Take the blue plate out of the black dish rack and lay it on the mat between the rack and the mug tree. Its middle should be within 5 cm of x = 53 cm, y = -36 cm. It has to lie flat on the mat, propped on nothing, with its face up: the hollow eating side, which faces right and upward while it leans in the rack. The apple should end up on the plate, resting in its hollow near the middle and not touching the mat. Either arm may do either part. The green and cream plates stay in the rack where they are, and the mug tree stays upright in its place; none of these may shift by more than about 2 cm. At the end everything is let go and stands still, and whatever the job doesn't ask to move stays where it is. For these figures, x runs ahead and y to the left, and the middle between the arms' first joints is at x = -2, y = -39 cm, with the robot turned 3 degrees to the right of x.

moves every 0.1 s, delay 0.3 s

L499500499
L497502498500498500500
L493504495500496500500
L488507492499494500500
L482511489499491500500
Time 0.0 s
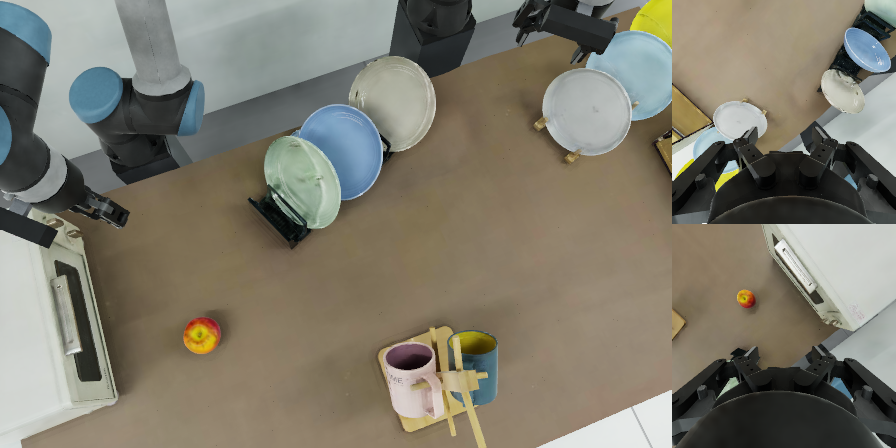C574 R411693308502600501407501536085 L591693380500600501407499536085

L476515486499489500500
L471518484499486500500
L465521482499484500500
L460523481498482500500
L456525481498480501500
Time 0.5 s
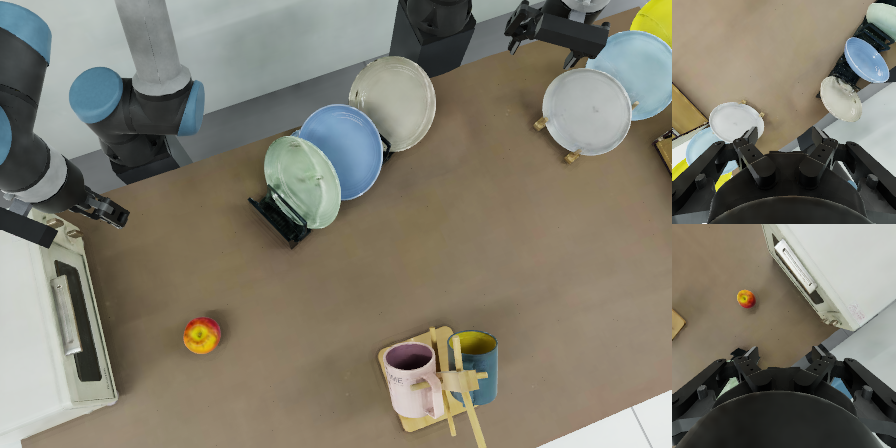C574 R411693308502600501407501536085 L586695377499600500404500528085

L451527482498478501500
L448529483498477502500
L444530485498476502500
L441531488498475502500
L439532491498474503500
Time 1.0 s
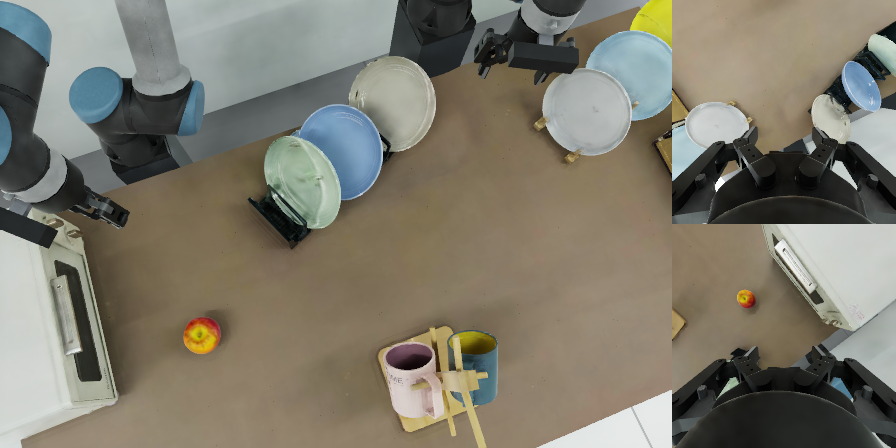C574 R411693308502600501407501536085 L575701371499600497401499510085

L438532494498474503500
L437532497499474504500
L437532500499474504500
L438532504499474504500
L440531507500475504500
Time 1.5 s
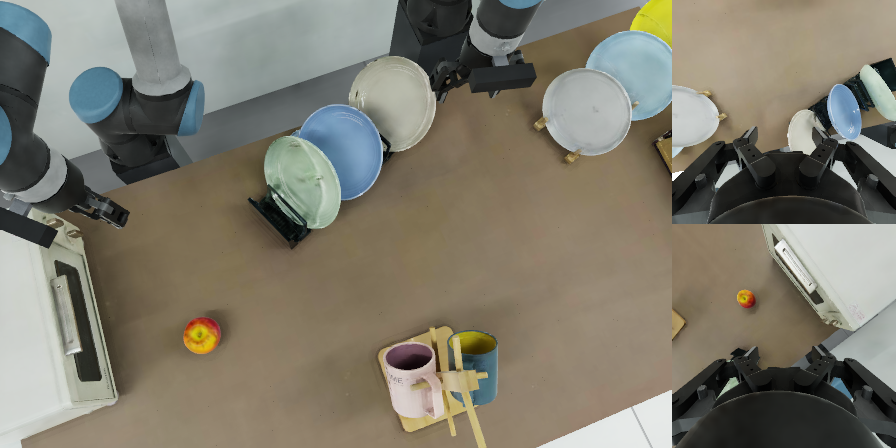C574 R411693308502600501407501536085 L558710367497600494401496484085

L442530510500475504500
L445528512500476505500
L448527514500477505500
L452525515501479505500
L457523516501481504500
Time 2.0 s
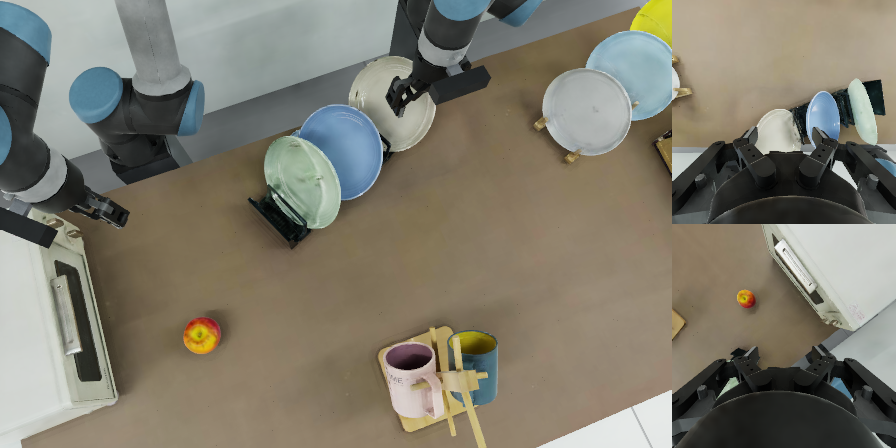C574 R411693308502600501407501536085 L538719368494599492411491456085

L462521516501483504500
L468518515501485503500
L473516514501487502500
L479513511501490502500
L485510509501493501500
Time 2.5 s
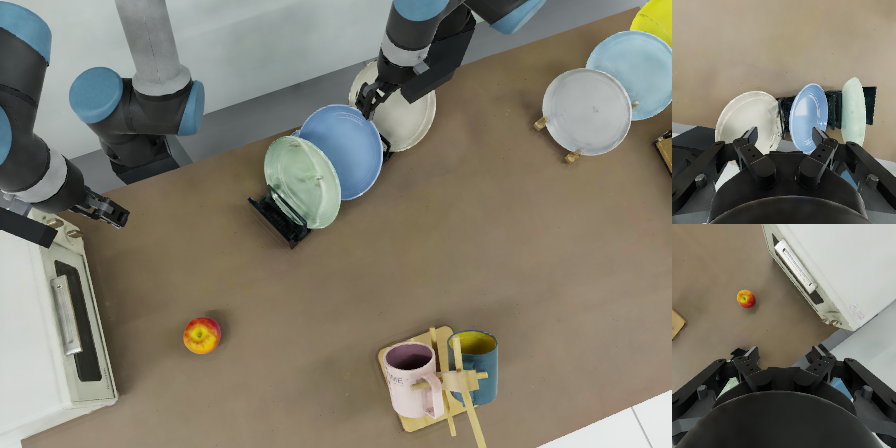C574 R411693308502600501407501536085 L524725372491599490422487438085

L491507506501496501500
L496505504
L498504503
L500503503
L500503502
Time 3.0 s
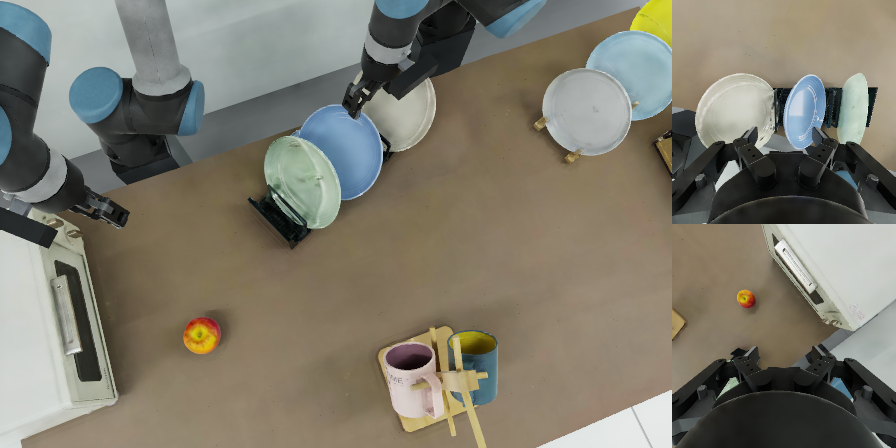C574 R411693308502600501407501536085 L519728374490599490428486432085

L500503502
L500502501
hold
hold
hold
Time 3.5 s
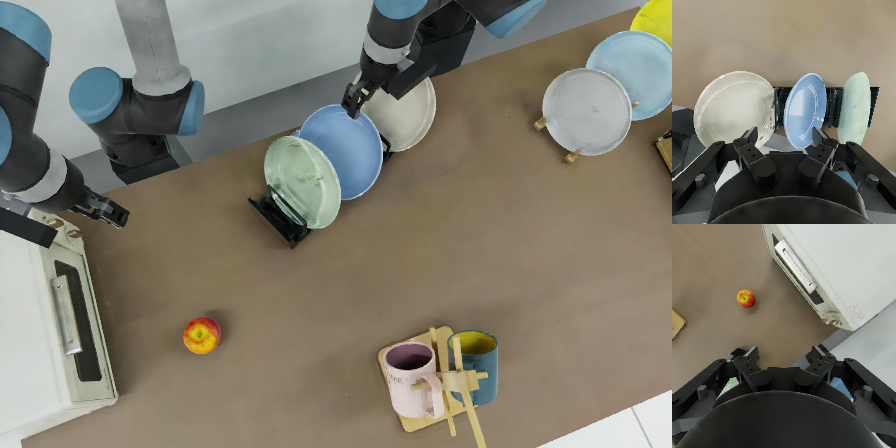C574 R411693308502600501407501536085 L518728374490599490429486432085

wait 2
L500504499500500500460
L500508499500500499460
L499513498500500499460
L499515498
L499516497500500499465
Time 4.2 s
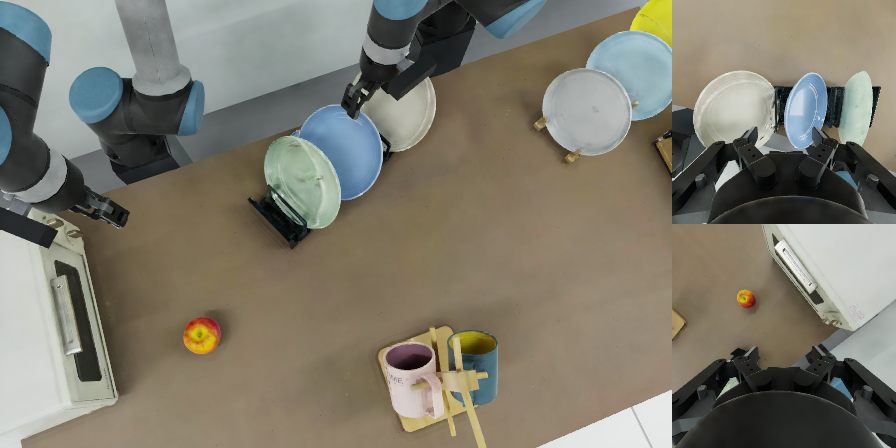C574 R411693308502600501407501536085 L518729375490599491428486432085

L499516497500500499479
L499515497500500499491
L499513498500500499491
L500512498
L500511498
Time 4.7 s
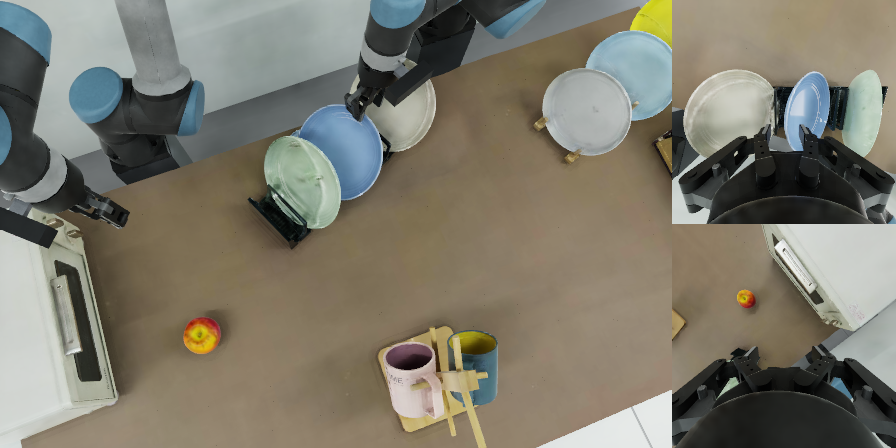C574 R411693308502600501407501536085 L518733374491599491428487432041

L500510498
L500509498
L500508498
L500508498
L500507498
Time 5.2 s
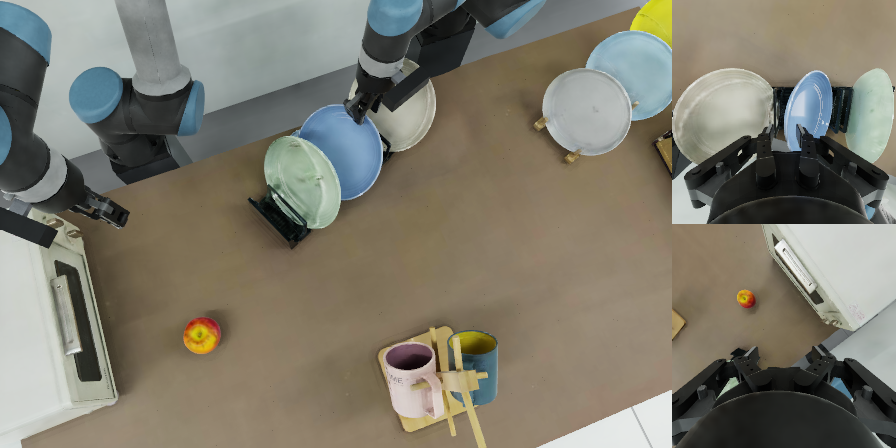C574 R411693308502600501407501536085 L518737374491599491428487432036

L501506498
L501506498
L501504499
L501504499
L501504499
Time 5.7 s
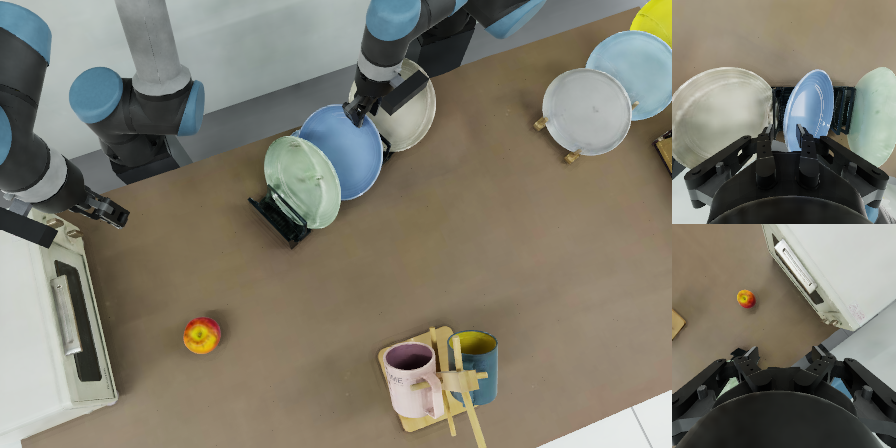C574 R411693308502600501407501536085 L517739373491599491428487432036

L501504498501500499500
L501504498
L501504498
L501504498
L501503498
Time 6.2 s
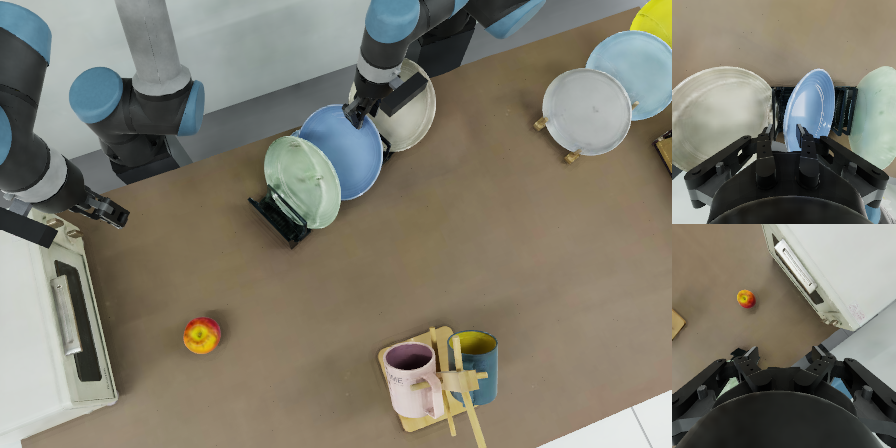C574 R411693308502600501407501536085 L517740373491599491428488432036

L500503498
L500503498
L501503498
L501502499
L501501499
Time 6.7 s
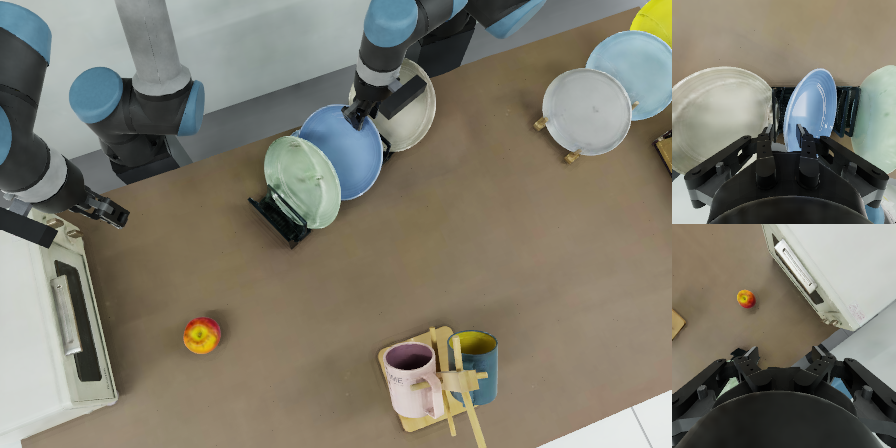C574 R411693308502600501407501536085 L517741373492599492428489432036

hold
hold
hold
L501500500500500500464
L501500500500500500464
L501500500500500500464
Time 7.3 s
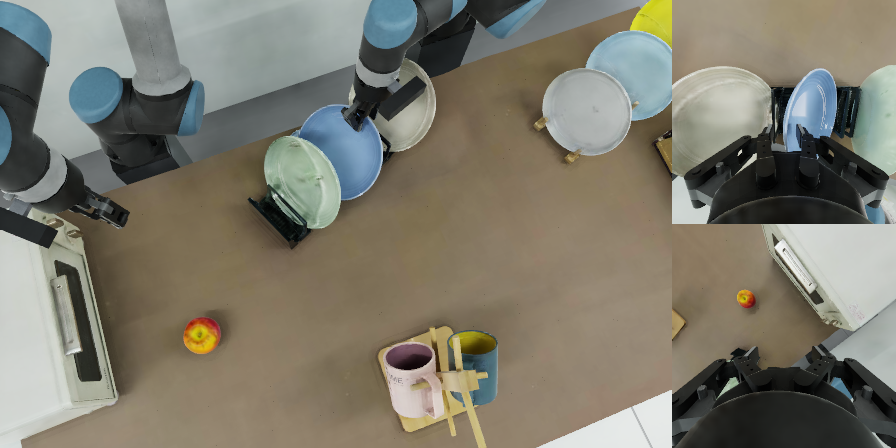C574 R411693308502600501407501536085 L517742373492599492428489432036

hold
L500499500500500500478
L500499500500500500491
L501497501500500500491
L502494502500500500491
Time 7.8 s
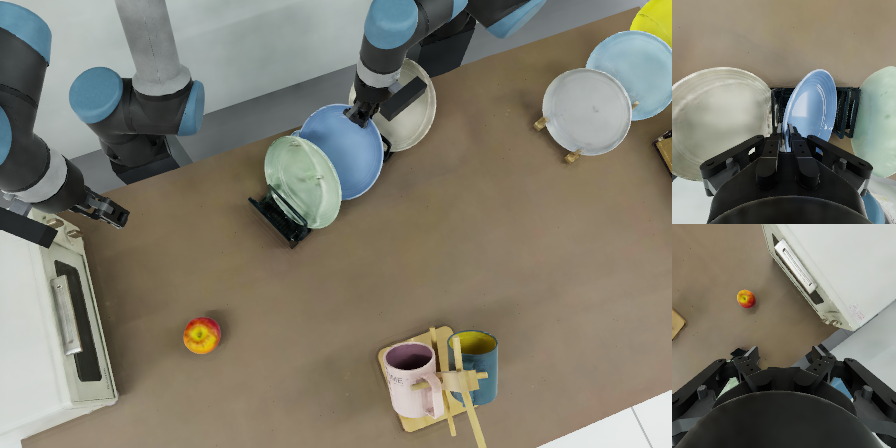C574 R411693308502600501407501536085 L517742372492599492428489432009

L504486503
L506479504
L514469502
L521461500
L533451493
L542443487
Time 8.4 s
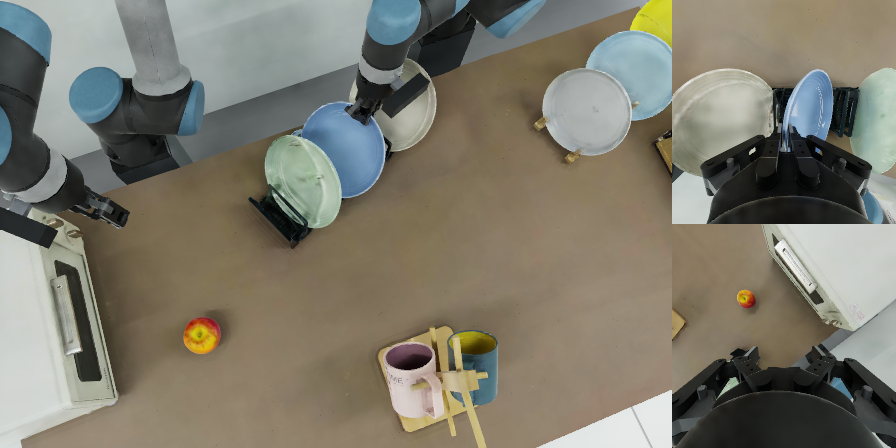C574 R411693308502600501407501536085 L518739373492599492428489432008

L551436481
L557432476
L545446481
L547445479
L549443478
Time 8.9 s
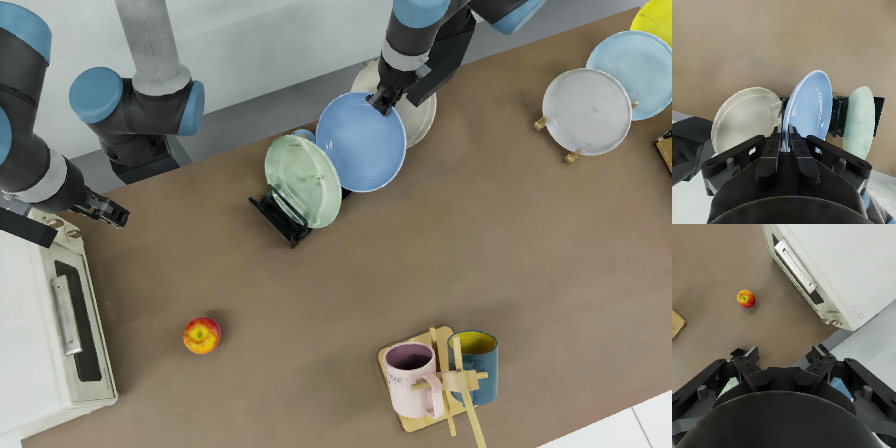C574 R411693308502600501407501536085 L529725371492599492428489432008

L552439476
L555435474
L548443478
L540452482
L527467488
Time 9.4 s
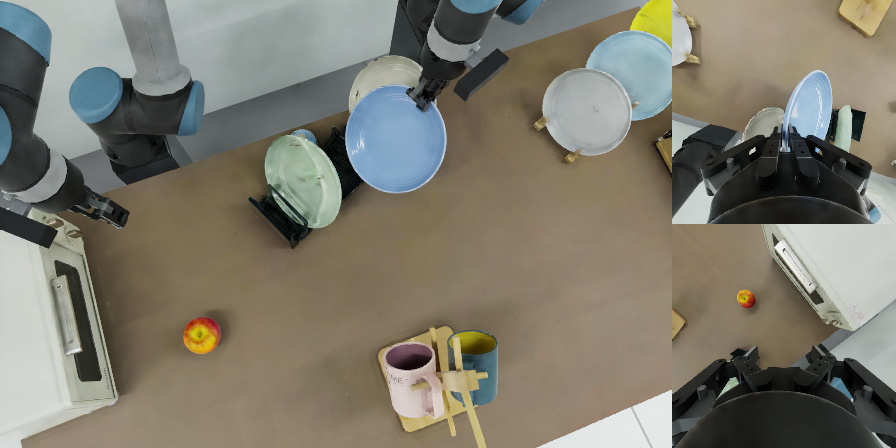C574 R411693308502600501407501536085 L544709364492599492428489432008

L517479492
L509488495
L504494497
L501496498
L500498498
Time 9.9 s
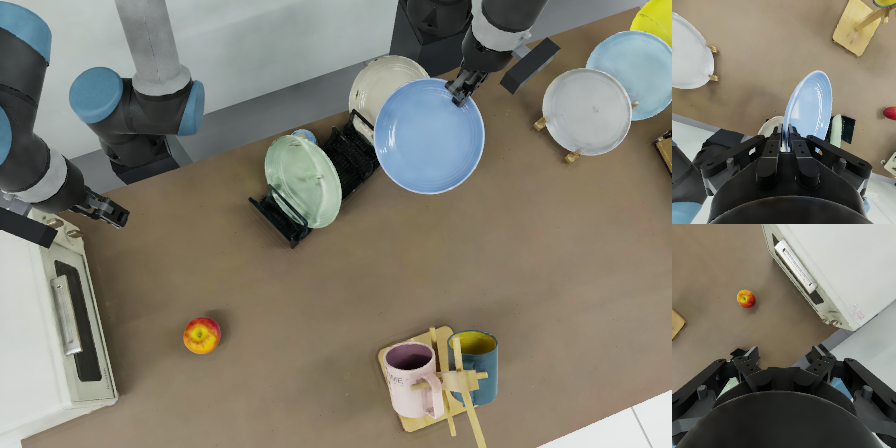C574 R411693308502600501407501536085 L555696360492599492428489432008

L499498498
hold
hold
hold
hold
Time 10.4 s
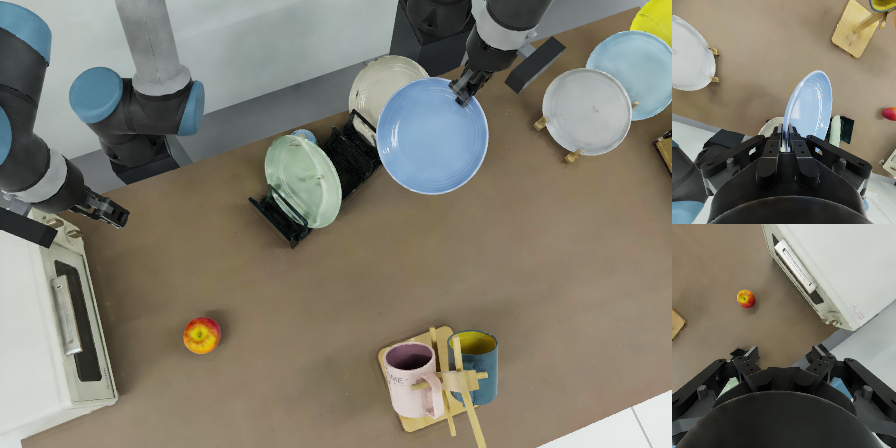C574 R411693308502600501407501536085 L556695359492599492428489432008

hold
L499502498500501501492
L495507490500502503492
L490515478500504506492
L484526463499505509492
L480537448498507513492
L478549435497509516492
L479561425496511518492
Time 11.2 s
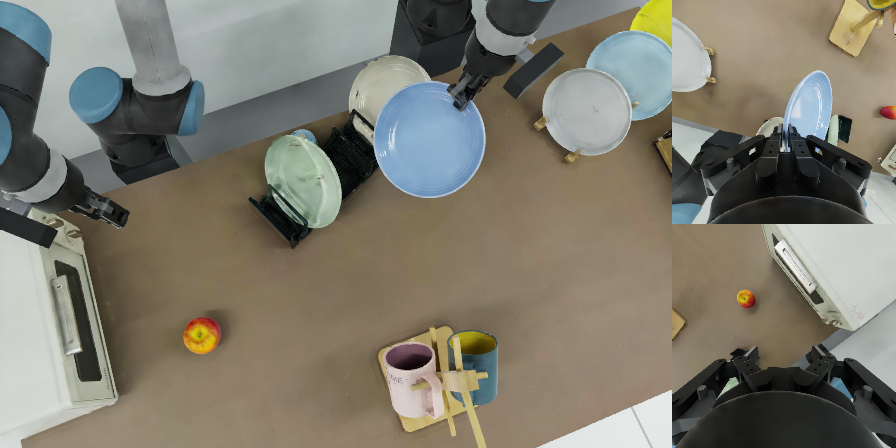C574 R411693308502600501407501536085 L554697356489599492427486433008

L483572419494512520492
L488581416492513521492
L495587418490514522492
L503592423487514523492
L510594432486514522492
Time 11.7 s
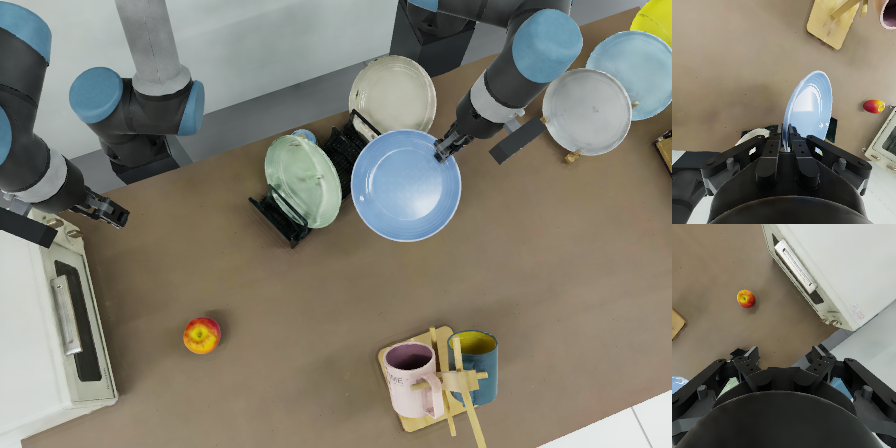C574 R411693308502600501407501536085 L548711337473596491424473441008

L516593443484513521492
L520589454483512519492
L522582466484511517492
L522572476485509514492
L519559484487507511492
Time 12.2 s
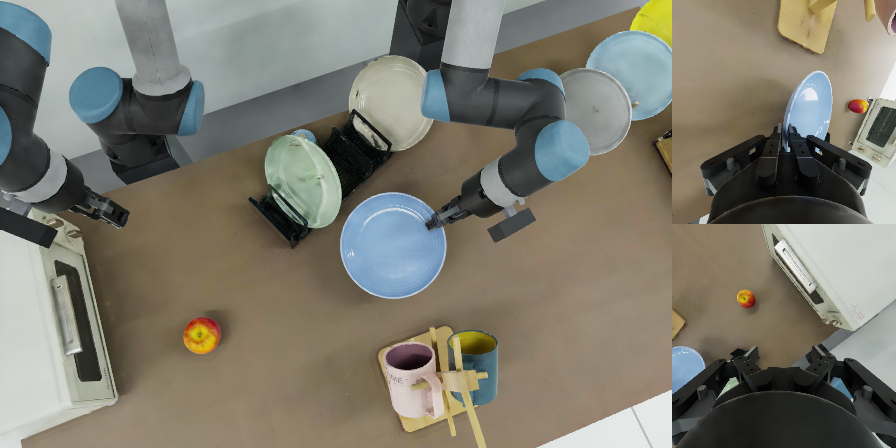C574 R411693308502600501407501536085 L549741313448584485426447458008

L515543491490505508492
L510528495493503505492
L506516498496502503492
L504508499
L502504499
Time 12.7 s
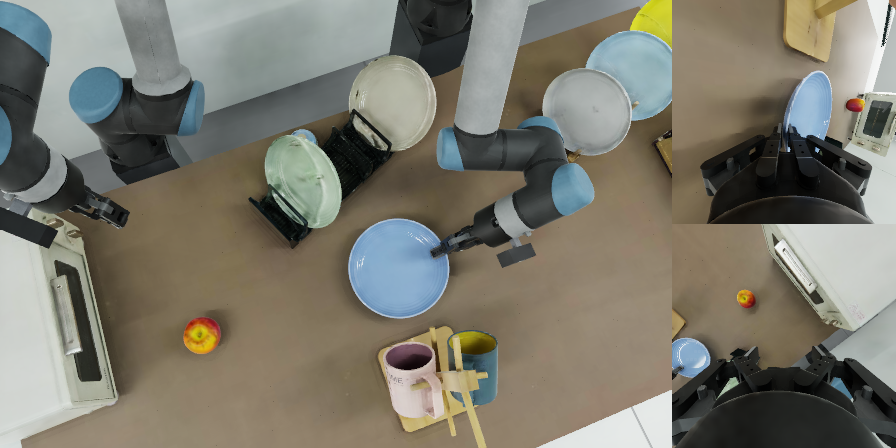C574 R411693308502600501407501536085 L554758307437575479431434471008

L502502500
hold
hold
hold
hold
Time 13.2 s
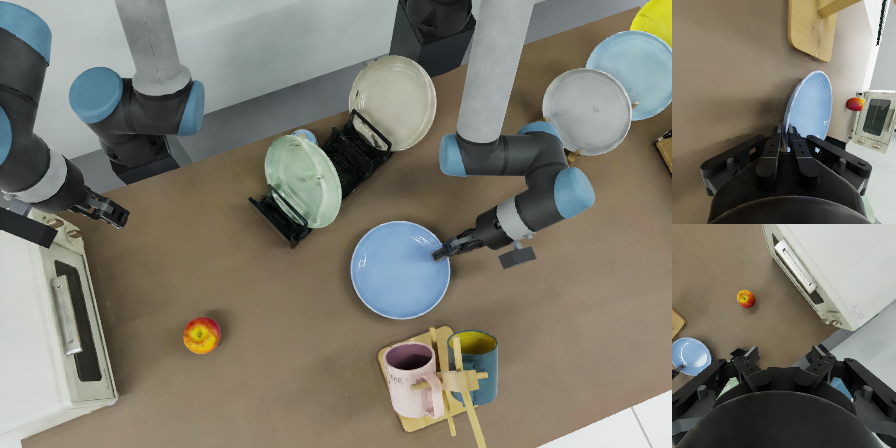C574 R411693308502600501407501536085 L555761307435573478432432474008

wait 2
L499501500
L499502500
L499503500
L499504500
L500504500
L500504500
L499504500
L499504500
L499504500
L499505500
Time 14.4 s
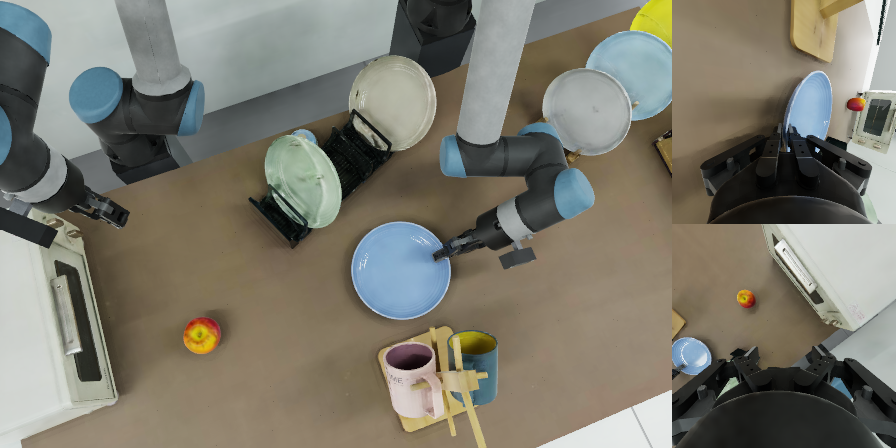C574 R411693308502600501407501536085 L555762307435573478432432474008

L500505500
L499505500
L499505500
L499504500
L499504500
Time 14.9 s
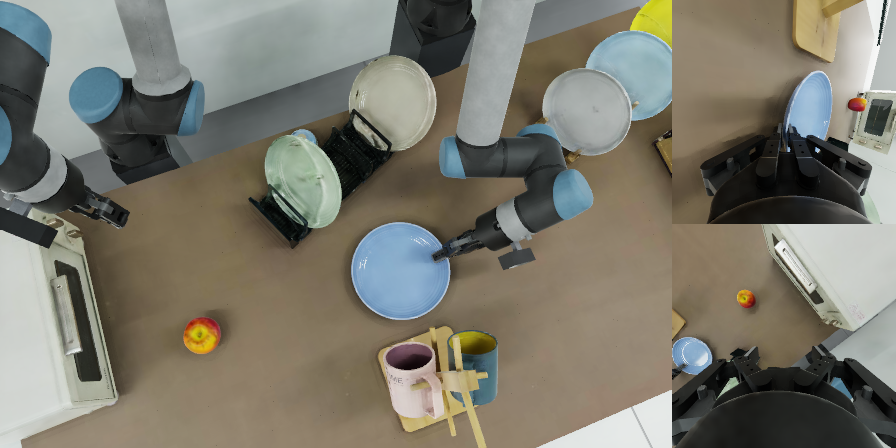C574 R411693308502600501407501536085 L555764307435573478432432474008

L499504500
L500500500
hold
hold
hold
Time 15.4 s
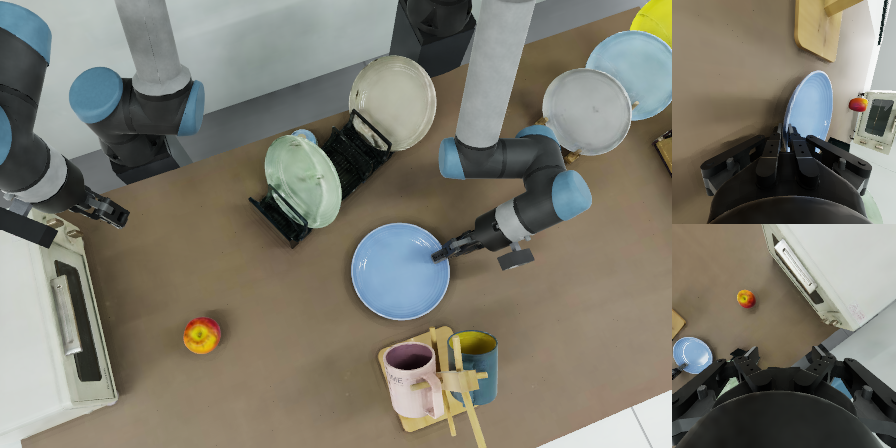C574 R411693308502600501407501536085 L555765307435573478432431474007

L500497500500500500515
L500495500500500500515
L500495500500500500515
L500495499500500500515
L503493500499500500506
L506491501
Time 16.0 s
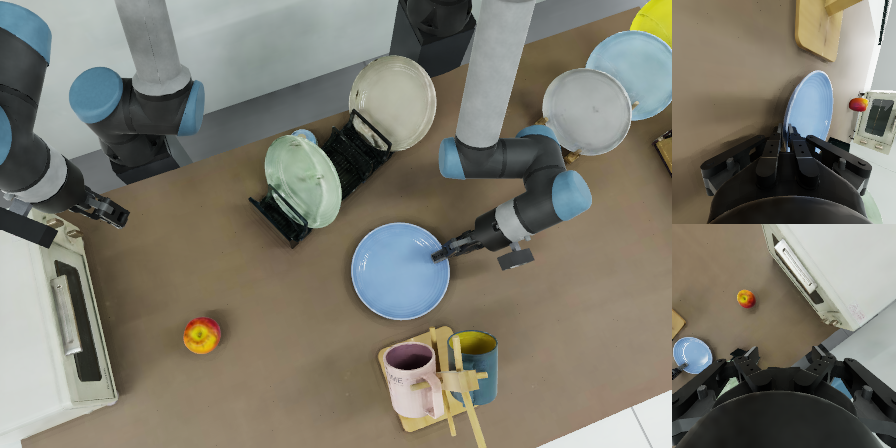C574 R411693308502600501407501536085 L555764307435573478432432474012

L512483503
L518477506
L527466510
L534457514
L540449517
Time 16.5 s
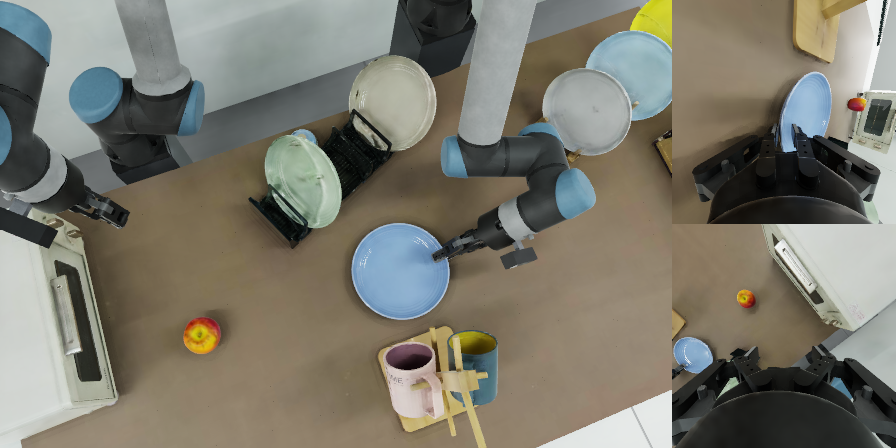C574 R411693308502600501407501536085 L556762307435573478432431474022

L544444520
L539449518
L534455516
L523468511
L515479507
